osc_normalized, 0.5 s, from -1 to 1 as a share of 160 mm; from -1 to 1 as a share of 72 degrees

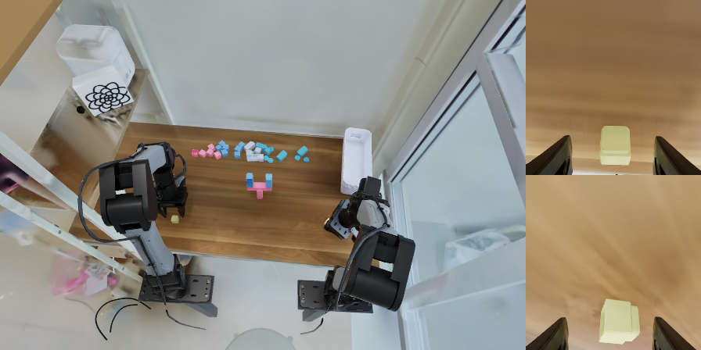R 222 -233 25, 23 30 -92, -84 55 -3, 53. L 227 278 27, -34 -1 -94, 6 -100 -1, 54. Camera -138 -39 943, 49 3 -87, 5 -100 -1

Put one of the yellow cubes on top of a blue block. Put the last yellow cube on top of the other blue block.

[0.002, -0.002, 0.003, 0.002, 0.004, 0.001, -0.10, 0.000, 0.002, 0.002, 0.000, -0.001, -0.002, -0.11]
